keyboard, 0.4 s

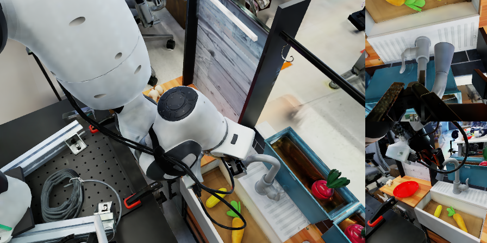R 144 662 330, 45 88 15, -30 -1 95, 65. Camera 972, 0 83 56, 100 0 0

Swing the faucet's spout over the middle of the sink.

> d22 f43 w7
